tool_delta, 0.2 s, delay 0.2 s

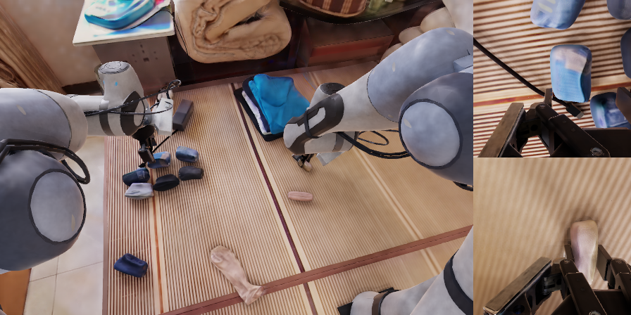R 247 776 510, 0 100 0, -80 0 -60, 30. L -289 716 508, 0 100 -1, 13 -1 -99, 71. Camera 794, 0 83 56, 100 0 0

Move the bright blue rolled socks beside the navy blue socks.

R501500460500500500513 L506490552501500497501
